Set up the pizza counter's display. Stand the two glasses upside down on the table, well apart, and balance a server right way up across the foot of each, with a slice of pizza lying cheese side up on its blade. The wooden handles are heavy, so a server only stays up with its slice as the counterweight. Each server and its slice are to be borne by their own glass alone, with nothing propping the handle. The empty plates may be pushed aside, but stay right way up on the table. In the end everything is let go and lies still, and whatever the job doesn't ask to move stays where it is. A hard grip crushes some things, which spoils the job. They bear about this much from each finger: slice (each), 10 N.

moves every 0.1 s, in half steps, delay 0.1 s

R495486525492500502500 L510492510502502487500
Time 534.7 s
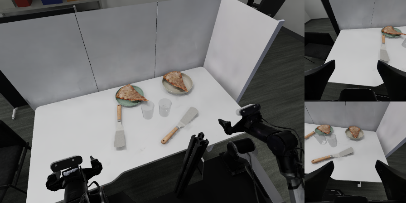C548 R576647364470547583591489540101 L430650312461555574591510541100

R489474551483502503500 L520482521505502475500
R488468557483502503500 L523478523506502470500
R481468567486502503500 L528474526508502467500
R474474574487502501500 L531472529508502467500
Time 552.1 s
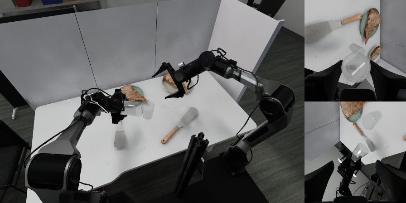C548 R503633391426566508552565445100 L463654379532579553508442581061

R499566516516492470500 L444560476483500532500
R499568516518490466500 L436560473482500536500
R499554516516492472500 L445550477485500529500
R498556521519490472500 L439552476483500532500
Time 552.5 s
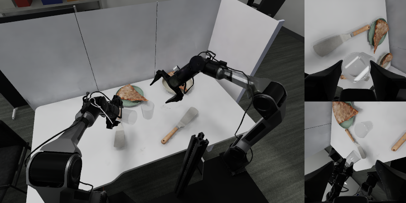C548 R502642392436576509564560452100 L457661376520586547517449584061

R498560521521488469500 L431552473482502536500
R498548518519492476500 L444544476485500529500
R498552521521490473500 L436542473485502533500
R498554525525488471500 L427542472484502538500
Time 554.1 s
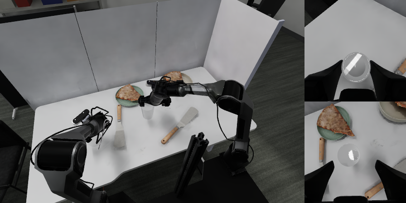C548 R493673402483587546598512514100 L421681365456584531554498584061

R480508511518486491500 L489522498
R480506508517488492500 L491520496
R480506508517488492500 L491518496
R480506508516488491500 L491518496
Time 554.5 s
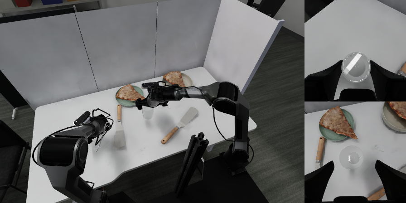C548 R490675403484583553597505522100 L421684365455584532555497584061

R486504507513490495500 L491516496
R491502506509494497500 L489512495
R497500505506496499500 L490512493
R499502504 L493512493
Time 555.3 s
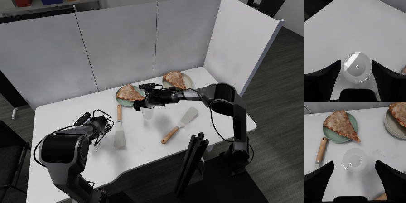C548 R487675403483580557596501527100 L420686365455583532555498584072

R503504502 L497496501500500500509
R503504499 L499494502
R502502501 L501494503
L501494503
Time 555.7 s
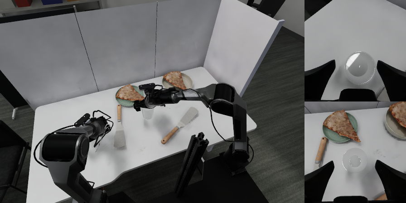C548 R488675404483580558596500528100 L420687364454584530554499584099

L499496502
L501496503
L501496503
L499496502
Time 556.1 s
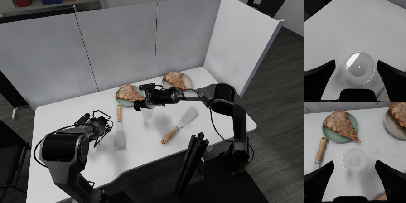C548 R488676404483580558596500527100 L420687364454584530555499584099

L499496502
L501496503
hold
hold
hold
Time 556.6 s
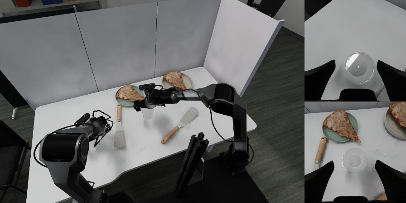C548 R488676404483580558596500527100 L420687364455584531555499584099

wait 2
R498524506 L506476495501500503500
R497544512498502499500 L511456491
R497554515 L515448489
R501536513 L514466493
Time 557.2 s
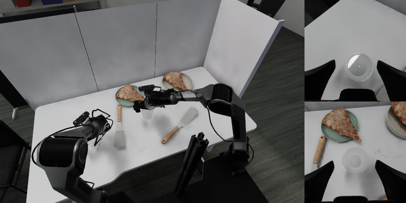C548 R487680404484580557596500528100 L420682364453583531553499584099

R499522512 L516474491
R499514509 L517476492
R499516509 L517476492
R499514509 L516478494
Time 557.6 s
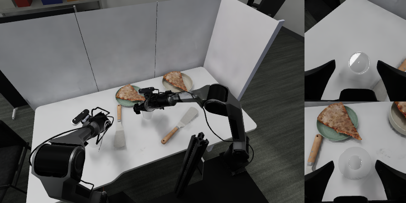C548 R487684405484581557596500527100 L421678362453583531553499585099

R502514508 L513482495
R502512508 L512484496
R503510507 L512486496
R501510506 L512486496
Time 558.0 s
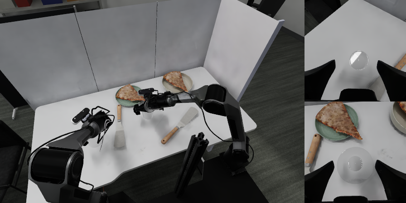C548 R486687406484581557596500527100 L423674361453583530553499585099

R501508506 L511488498
R501506506 L510492500
R502502504 L507496500
R502500504 L506500502
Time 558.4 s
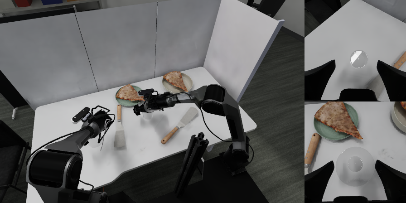C548 R486688407484581557596500527100 L424672361453583530553499585099

R502498504 L506500502
R502498504 L506500502
R502500504 L506500502
L503500502
hold
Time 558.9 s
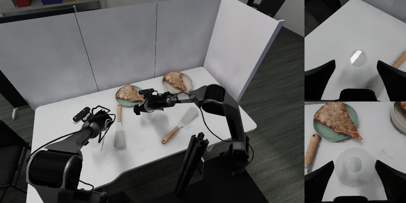C548 R487688407484581557596500527100 L424672361453583531554499584099

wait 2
R501500498500500500494
R500500500500500500494
R500500500500500500489
R500498500500500500489
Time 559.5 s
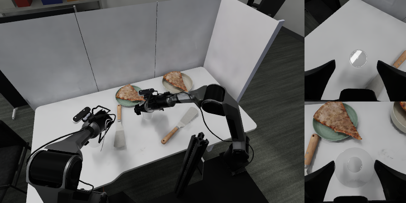C548 R487688407484581557596500527093 L424672361453583531554499584099

R500498500500500500489
R500498500500500500489
R500498500500500500489
R500498500500500500489
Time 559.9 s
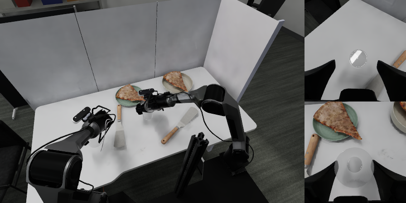C548 R487688407484581557596500527076 L424672361453583531554499584099

R500498500500500500489
R500500500500500500489
R500498500500500500494
R500498500500500500494
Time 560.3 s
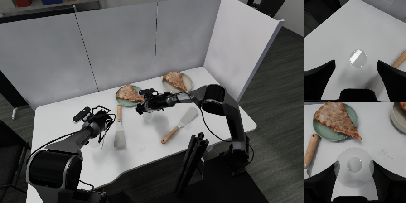C548 R487688407484581557596500527072 L424672361453583531554499584099

R502474497496502502494 L509502494497492486500
R505448496495506504504 L518502488498484474500
R508438491488510511500 L527500485499478463500
R512438486480514515500 L531496483499474458500
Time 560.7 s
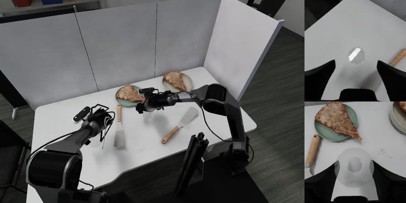C548 R487685407484581556597502525072 L427672361459586529551495586099

R515454481472518520500 L536490486500476457500
R515464474468520522500 L542486488502478455500
R513466470465520527500 L546480493503480456500
R510466468465520530500 L550476498504480455500
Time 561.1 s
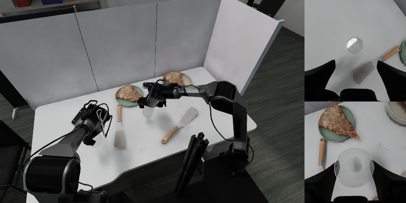C548 R489677404480587546598515514072 L433670359477594526537483591099

R508466467465520530500 L553470504507482454500
R502464465464520531500 L556464507510484454500
R496458466465518534500 L557456512512488455500
R493452468466518535500 L558450515513488453500
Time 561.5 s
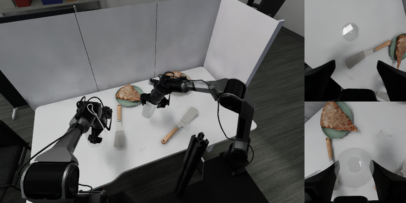C548 R491672400471590531595532497072 L441665360499596529523472593099

R491446470470518537500 L555442518514490454500
R489442470470518537500 L557438519515492452500
R486436474470518540500 L553430522519494455500
R485432475470518540500 L552422523522496454500
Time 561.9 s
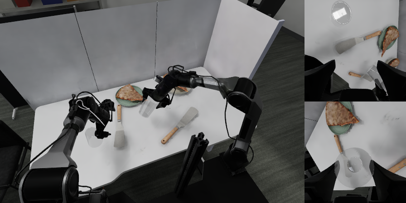C548 R491665396459589521587545482072 L449658363518591536511461592099

R486428478472516541500 L549414524523496455500
R487424479473516542500 L549408524525496456500
R490418483475516544500 L546402522527498458500
R490414486475516544500 L541398521527500458500
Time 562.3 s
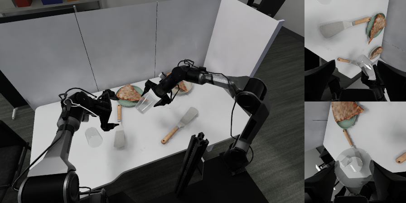C548 R490653392440579512572559463072 L458643367540577549496448585099

R491408489475516544500 L536392518528500459500
R492406490477518545500 L535388516530502460500
R497402493477518545500 L533394515529502464500
R501400496478516546500 L530400516530502467500
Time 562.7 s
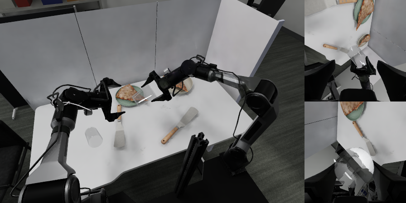C548 R489639391425565508553567448072 L464626371555558560483437576099

R503398499478516546500 L530426520524500475500
R507398500480516547500 L530446527519500479500
R504426501486512534500 L517468524513498487500
R502456501494506520500 L525490534507498493500
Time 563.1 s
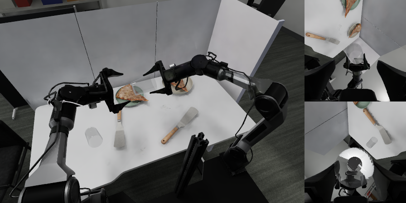C548 R490624391412547509531570436072 L469615373562542566475431568099

R499480502497502508500 L530508542
R499492502 L525512539
R500492500 L522516535
R500492500 L519516532
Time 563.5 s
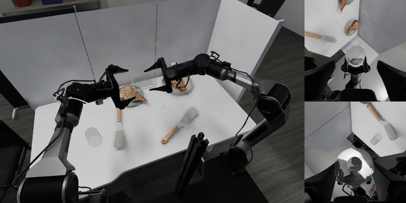C548 R490621391410543510527571435072 L473615378563540567474429566099

R498492499 L520516531
R498492499 L515514527
R498494499 L513512523
R498494499 L510510521
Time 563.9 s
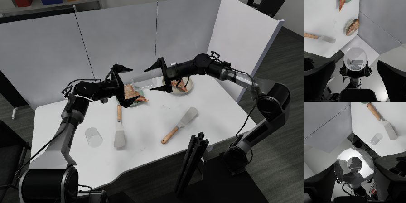C548 R490621391410543509527570434072 L477617382563539567474429566099

R500496500 L508510520
R500496500 L508510520
L509512518
L509510518
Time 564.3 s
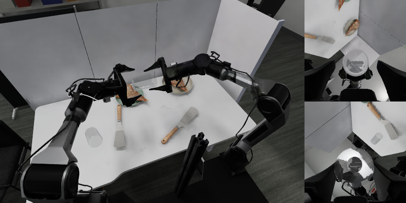C548 R490621391410542509526570434072 L479619384563540567474429566099

L505508513499498497494
L502504511499498497494
L500502507499498497489
L500504507499498497489
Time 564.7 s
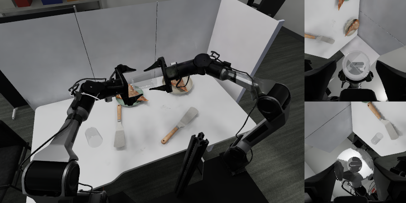C548 R490621391410542509526571434072 L479619385563539567474430566093

L500504507499498497489
L500504507499498497489
L499504504498498499489
L499504502500500500489
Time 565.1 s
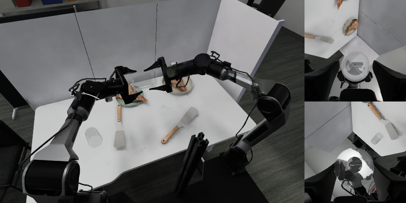C548 R490620391410542510526571434072 L479619386563539567473430566076

L500504500500500500489
L500504500500500500489
L500504500497500501489
L499504502499500502489
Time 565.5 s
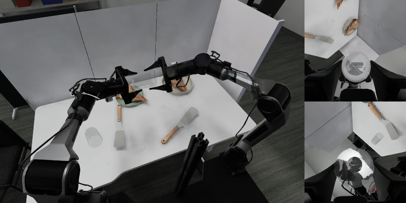C548 R490620391410542510526571434072 L480619386563538567473430566062

L499502502500500500489
L499502502500500500494
L499502502500500500494
L497502501500500500494
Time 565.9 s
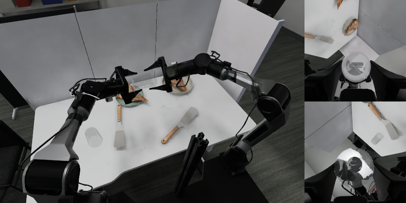C548 R490620391410542510526571434072 L480619386563538567473430566061

L500502500500500500505
L500502500
hold
R499502497500500500529
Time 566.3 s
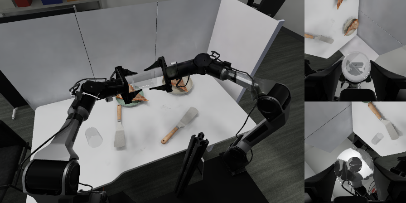C548 R490620391410542510526571434072 L480619386563538567473430566061

R499502497500500500529
R500502500500500500519
hold
L498496499
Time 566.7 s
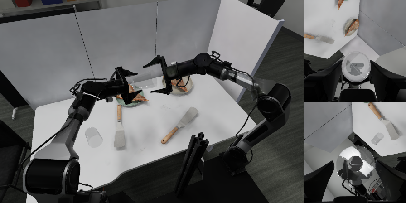C548 R490620391410542510526571435099 L480620386563539567473430566061

L498496499
L498496499
R527488499
R554474496
R562468494
R565480503503500495500 L512526501495506514500
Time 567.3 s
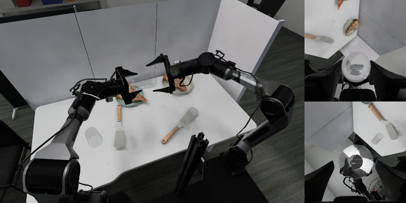C548 R495617391409541511525572435100 L480620386563539567473430566061

R565496518507502490500 L521556502492514526500
R550506519507502490500 L519554504492514526500
R533526537512504486500 L519554504492516526500
R522540553518504481500 L523548501494516527500
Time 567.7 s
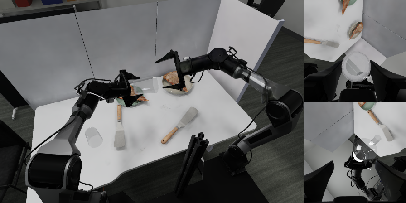C548 R504615393410543513526573436100 L481627387562547563484430569061

R518548563521504480500 L524546500494516527500
R513554574523504477500 L523548499494516527500
R512552581526506476500 L520548499494516527500
R512552586529506476500 L520548499495518528500
